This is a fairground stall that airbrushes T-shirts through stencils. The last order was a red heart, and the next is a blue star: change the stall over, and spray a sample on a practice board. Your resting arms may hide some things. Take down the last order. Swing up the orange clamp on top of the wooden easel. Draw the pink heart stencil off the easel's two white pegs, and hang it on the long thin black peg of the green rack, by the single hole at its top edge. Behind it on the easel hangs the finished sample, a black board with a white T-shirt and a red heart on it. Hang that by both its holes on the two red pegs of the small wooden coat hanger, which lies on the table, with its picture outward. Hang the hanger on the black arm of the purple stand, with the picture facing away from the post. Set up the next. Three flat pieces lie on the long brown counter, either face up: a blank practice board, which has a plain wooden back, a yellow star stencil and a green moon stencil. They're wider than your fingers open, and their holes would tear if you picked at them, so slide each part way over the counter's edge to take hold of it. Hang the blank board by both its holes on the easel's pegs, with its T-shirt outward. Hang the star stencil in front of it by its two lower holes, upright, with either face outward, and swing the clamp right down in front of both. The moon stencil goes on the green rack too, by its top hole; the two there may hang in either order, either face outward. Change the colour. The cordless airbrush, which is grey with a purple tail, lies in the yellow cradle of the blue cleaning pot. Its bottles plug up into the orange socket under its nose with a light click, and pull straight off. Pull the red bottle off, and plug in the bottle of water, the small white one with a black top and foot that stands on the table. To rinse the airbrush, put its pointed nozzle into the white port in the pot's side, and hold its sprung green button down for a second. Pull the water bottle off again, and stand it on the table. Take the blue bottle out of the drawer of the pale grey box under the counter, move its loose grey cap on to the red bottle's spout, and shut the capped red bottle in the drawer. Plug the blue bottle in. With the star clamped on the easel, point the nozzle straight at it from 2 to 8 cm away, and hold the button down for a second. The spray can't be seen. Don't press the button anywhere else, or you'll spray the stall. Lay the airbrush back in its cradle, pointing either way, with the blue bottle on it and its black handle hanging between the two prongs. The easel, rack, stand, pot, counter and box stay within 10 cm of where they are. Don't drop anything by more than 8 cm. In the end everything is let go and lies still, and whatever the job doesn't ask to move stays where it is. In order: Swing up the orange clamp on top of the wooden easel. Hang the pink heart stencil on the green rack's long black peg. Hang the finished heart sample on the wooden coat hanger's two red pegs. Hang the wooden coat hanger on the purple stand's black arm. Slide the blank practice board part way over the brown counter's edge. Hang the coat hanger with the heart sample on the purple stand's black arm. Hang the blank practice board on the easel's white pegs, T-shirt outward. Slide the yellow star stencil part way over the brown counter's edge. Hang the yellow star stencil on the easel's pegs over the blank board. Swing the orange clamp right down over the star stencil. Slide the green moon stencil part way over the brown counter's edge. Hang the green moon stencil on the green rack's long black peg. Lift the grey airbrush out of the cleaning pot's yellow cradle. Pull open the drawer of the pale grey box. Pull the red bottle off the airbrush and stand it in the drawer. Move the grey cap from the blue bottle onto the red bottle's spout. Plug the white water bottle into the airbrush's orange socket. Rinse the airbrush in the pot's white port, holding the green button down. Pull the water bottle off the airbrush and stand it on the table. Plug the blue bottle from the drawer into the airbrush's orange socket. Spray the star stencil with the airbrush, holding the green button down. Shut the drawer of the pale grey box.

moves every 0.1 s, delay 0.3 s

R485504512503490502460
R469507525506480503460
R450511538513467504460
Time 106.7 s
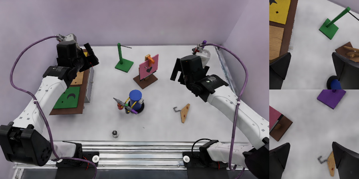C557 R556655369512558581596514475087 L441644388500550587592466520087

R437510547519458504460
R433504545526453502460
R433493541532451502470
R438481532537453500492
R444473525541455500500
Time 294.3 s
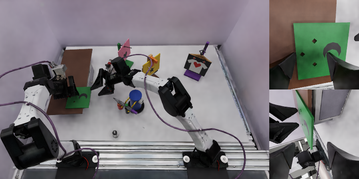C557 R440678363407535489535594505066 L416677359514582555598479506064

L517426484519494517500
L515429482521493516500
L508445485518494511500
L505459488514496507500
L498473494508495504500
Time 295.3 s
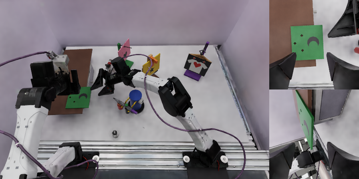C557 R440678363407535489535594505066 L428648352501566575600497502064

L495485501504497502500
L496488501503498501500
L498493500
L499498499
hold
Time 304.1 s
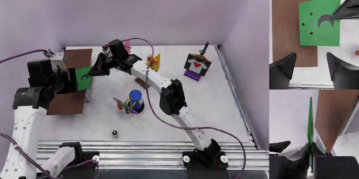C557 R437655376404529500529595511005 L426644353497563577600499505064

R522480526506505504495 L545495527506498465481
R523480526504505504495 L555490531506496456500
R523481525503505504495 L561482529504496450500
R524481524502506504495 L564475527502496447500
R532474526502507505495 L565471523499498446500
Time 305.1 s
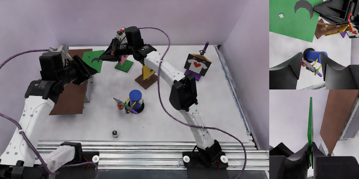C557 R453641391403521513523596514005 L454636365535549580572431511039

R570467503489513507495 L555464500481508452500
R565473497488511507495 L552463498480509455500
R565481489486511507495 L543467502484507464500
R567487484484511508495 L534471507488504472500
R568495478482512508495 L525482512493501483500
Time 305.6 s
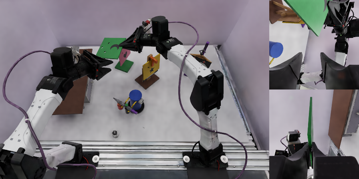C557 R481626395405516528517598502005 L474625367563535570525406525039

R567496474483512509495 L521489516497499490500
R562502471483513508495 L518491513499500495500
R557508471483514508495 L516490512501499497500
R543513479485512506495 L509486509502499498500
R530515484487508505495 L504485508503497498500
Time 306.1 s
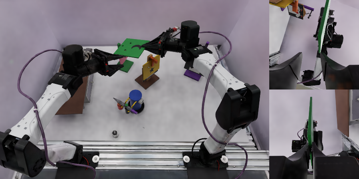C557 R507620384409514539507598482005 L485622369574528562502408539039

R514513496491504504495 L500486508503497498500
R506514503493502502495 L500487507503497498500
R502513508494501501495 L500488506503498499500
R501511508496500501495 L500488505503498499500
R502511509496500500495 L501489505503498499500
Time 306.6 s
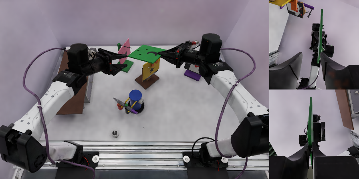C557 R521620374414514549498595470005 L488622370575528561502408540039

R502511509496501500495 L501492503
R501512509496501500495 L501496501
R502512510496501500495
R502511509497501499495
R502509507
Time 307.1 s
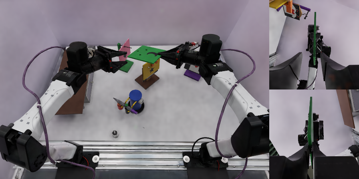C557 R521620373413513548497595468005 L488619372573525563500407537039

R501504502
hold
hold
hold
L503502502
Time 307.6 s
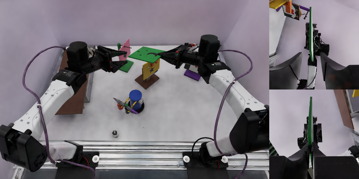C557 R522623376414515548497594465005 L488619372573525563500407537039

L507503505
L509504508
L510505510
L509503510
L508501510
L507498509
L504497507
L503498506
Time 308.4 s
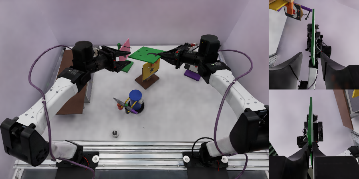C557 R522623376414515548497594466005 L492622374574527562501408539039

R500498500 L504499506
R500498500 L506501506
R500498500 L506501506
R500497500 L503500504
R500498500 L500498503
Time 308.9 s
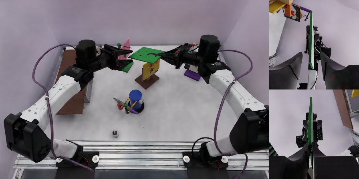C557 R522624376414515548497594465005 L494622377574526562501408538039

R500498500 L499497502
R500497500 L499497501
R500498500 L499498501
R500498500 L499498501
R500498500 L499499501500500499462
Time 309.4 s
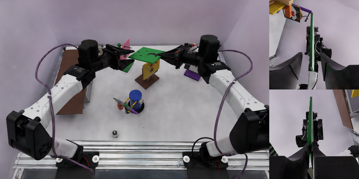C557 R522624376414515548497594465005 L496623377574526562501408538039

R500498500 L499500500500500499462
R500498500 L499500500500500500475
hold
hold
hold
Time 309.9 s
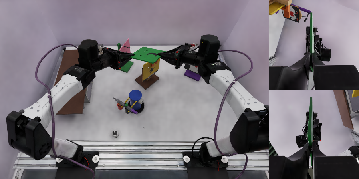C557 R522623376414515548497594465005 L496622378574526563500407538005

hold
hold
hold
hold
R499499499500500500533
R499499499500500500533
R500499499500500500530
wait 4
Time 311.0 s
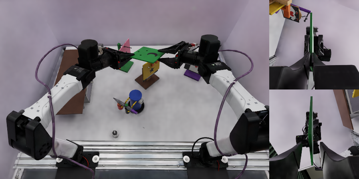C557 R522623376414515549497594466037 L496622378574525563500407538005

R509502492499499499500
R519503484498498498500
R528501479499498498500
R534501478500498498500
R531518495507501491500 L494500510510498507496
R527537512514504484500 L489499520520496515496
R521557525522504475500 L486498533531494524496
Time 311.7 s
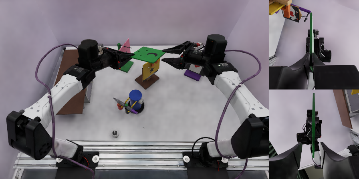C557 R528620373415515550498595468038 L496622378574525563500407538005

R519568532528504468500 L483495543539492531496
R515567540533503464500 L481492550542490535496
R513562544537502462500 L479490552544489538496
R511548548540501461500 L480491551542489540496
R509537550542501460500 L482493550541489542496
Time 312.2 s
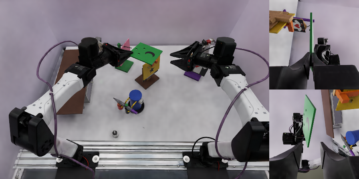C557 R536628375420520557518598491038 L494623384567524571518403516005

R505533549542500460500 L485503548537491544496
R504530549541499459500 L489511545533492545496
R505527549541500459500 L499529542528496548496
R506526549540500458500 L508542538525500551496
R505521546538501459500 L518554532521505551496
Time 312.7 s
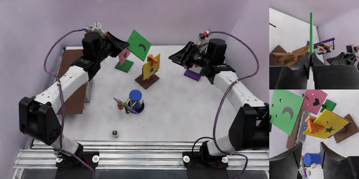C557 R540643389432526568558575530038 L489626400550516585559422480005

R504519544536501459500 L522560527519508551496
R503510534530501469500 L515552522515509541496
R502502525524500478500 L509541519512509530496
R502499516515500487500 L495517519510505518496
R500501511509500493500 L485499519509502509496
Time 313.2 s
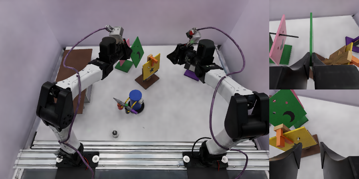C557 R542651403443526578582524553038 L495650410544526586588471464005

R498506508504500496500 L487489515508500504496
R497507507503500498500 L488487514507500501496
R496507506 L495488510505500500496
R496507506 L501489506504502500496
R496509505 L502490506504502500496
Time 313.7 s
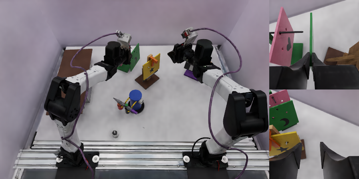C557 R543650406445522581583503555038 L493661414542530586591491459005

R497508503 L502491505504502500496
R498505501 L501494504503501500496
R500502499 L500497503
R500501498 L500500503
R500502498 L499501502
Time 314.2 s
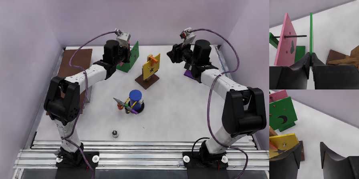C557 R542651408446521581583501555038 L493658416542528586590493458005

R500503498
R500503498
R500503498
R500503498
R500502498
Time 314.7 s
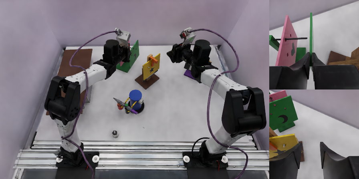C557 R542651409446521581583501555038 L493658417543527586590493458005

hold
hold
hold
hold
L499500499
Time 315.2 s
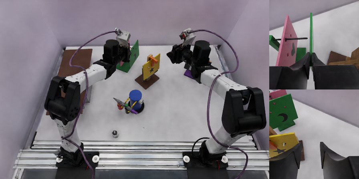C557 R542652408446521581583501555038 L492658417543526587590493458005

L497499499
L496499500
L495500500
L494501501
L494502501
L494501501
L494502502
L493502502
L492502502
L495502501
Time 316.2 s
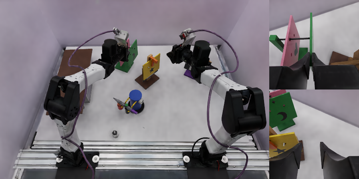C557 R542652408446521581583501555038 L490658418542526587591493458005

L497502500
L500502499
L501502499
L501502499
L500502499
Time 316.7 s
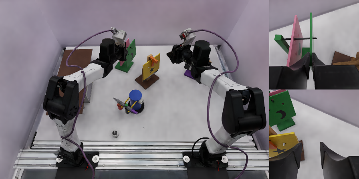C557 R542652408446521581583501555038 L488658419542526587591492459005

L500502499
L500502499
L500502499
L500502499
L500502499
L500502499
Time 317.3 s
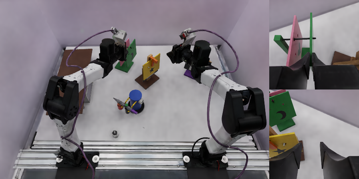C557 R542651408446521581583501555038 L488658419542526587590493458005

L500502499
L500502499
L500502499
L500502500
L500502500
L500502499
L500502499
L500502499
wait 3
R497514487493502500500 L497499502500501501496
R494527473486504500500 L495499504
R486541457482504497500 L493501504
R480545449480503495500 L491503504
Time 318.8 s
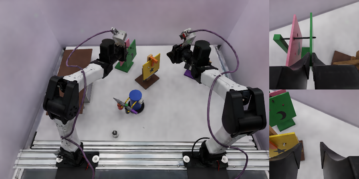C557 R542652408446522581583501555038 L488658418543526587590493458005

R473541444483501493500 L494503503
R469536442485499493500 L497503502
R466526439490497493500 L499503502
R465516438493495494500 L499503501
R467508438496494495500 L499503501
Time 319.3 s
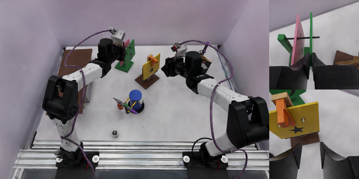C557 R533665390447539575584508554038 L486658419543526586590493457005

R469504438498494496500 L499503501
R474505436498494496500 L499502501500499500521
R477508434498493496500 L499502501500499500521
R483511433499493496500 L497495494500499500519
R487513433499492496500 L494492487
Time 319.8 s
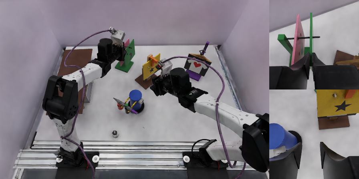C557 R517669363440547565576507565038 L486659419543527586590494457006

R491514436501492496500 L492493484
R493514441502491496500 L492486483
R490508460503493499500 L491478482
R487503477503495501500 L490475480
R485503500503500501500 L490482481
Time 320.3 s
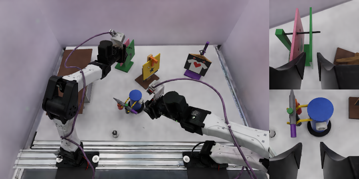C557 R507670333431548554563504577038 L485662418543528586590493457025

R484506512503502502500 L490487484
R482510517502502501500 L493491489
R481512516502502500500 L495492492
R485506513 L498488494
R489500510 L499486494
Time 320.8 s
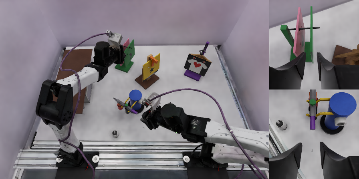C557 R503673325427547550557502582038 L482659413543527586590494457025

R493495510502501502500 L498486495
R494495510502501502500 L498486495
R495496509502501502500 L499487495
R494496508 L499491496
R495496507 L499499497
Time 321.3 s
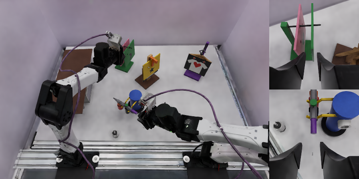C557 R500676326427548549557502582038 L482659412542528586590494458025

R497497506 L500506498
R497496503 L500509499497500501500
R498495502 L500508499
R498496500 L500505500
R499497500 L501504501
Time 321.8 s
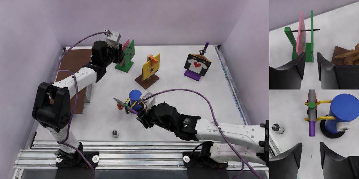C557 R499676328427547551558501582038 L482654411543525587590494457025

L501503501
L501502501
L501502501
L501502501
L501502501
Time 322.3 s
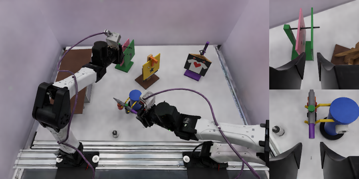C557 R499675328427545551558501582038 L481656411542527587590494458025

L501502501
L501502501
L501502501
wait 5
L500498501
L500498501
L500498501
R493497504501500501500 L500498501
R486493509503500503500 L500498501
R483496512502500503500 L500498501
R482501513502500502500 L500497500
R485503511 L500498500
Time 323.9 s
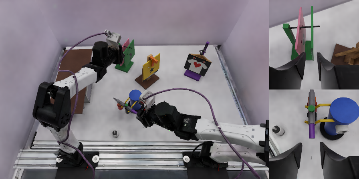C557 R498675329427545551558501582038 L481656411542527586590494458025

R485503509502500503500 L500498500
R487503508502500503500 L500498500
R488505508502500503500 L500498501
R489508507501500502500 L500498500
R490510507501500501500 L500498500
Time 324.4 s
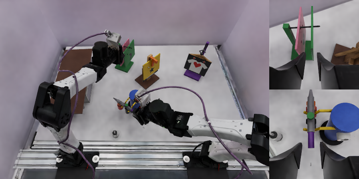C557 R494677332428546551558501581038 L481657411542527586590494458025

R492506505 L500498500
R494501504 L500498500
R495496503502499503500 L500498501
R495495502502499503500
R495496502
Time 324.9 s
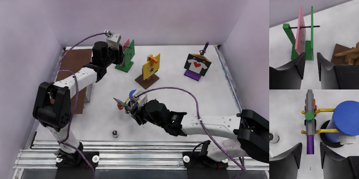C557 R492682334429548551559501581038 L481657411542527586590494458025

R495496502
R496497501
R497499501
R499500500500500500462
R500502500500500499462
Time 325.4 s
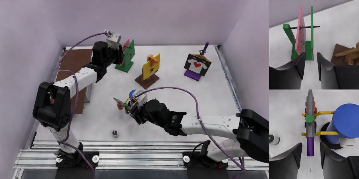C557 R492681334428546551558501581038 L481656411542527586590494458025

R503499498499500499474
R505496497499500498488
R505493497499500498488
R505491497499500498487
R505488497
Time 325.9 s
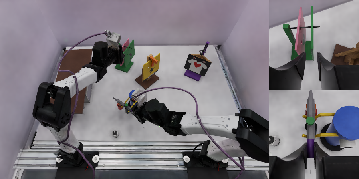C557 R491681334427545551558501581013 L481656411542527586590494458025

R505484497
R505479497
R504474498
R503469498
R501466499
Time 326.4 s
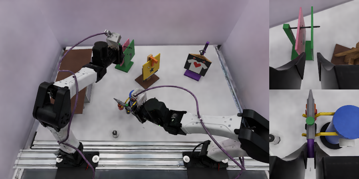C557 R492680334429549550558500582013 L481656411542527586590494458025

R501467499501500502490
R501470499
R499469500501500503490
R497467502502500505490
R498471501503501505490
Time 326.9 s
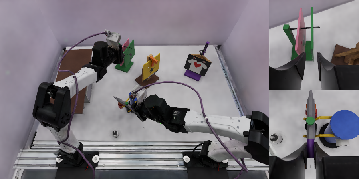C557 R492674334429550550558500582013 L481656411542527586590494458025

R498475501503501506490
R501480500502501505490
R501482500502501504490
R501482500502501504490
R501481500502500505490
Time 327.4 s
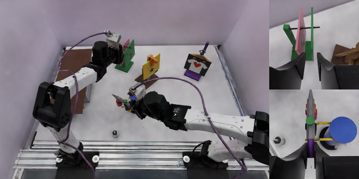C557 R491670334429550550558500582013 L481656411542527586590494458025

R500482501502501505490
R499485501502501504490
R498493501
R499500501
R501504501
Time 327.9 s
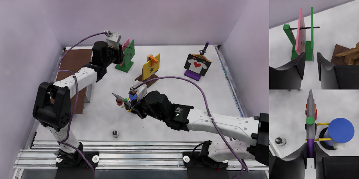C557 R491666334428547551558501582013 L481656411542527587590494458025

R501504501
R501504501
R500504500
R500504500
R500504500
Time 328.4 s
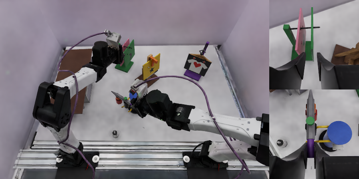C557 R491664334427545551558501582013 L481656411542527587590494458025

R500504500
R500504500
R500504500
R500504500
R500503500
R500504499
R500503499
R500503499
R500502500
R500502500
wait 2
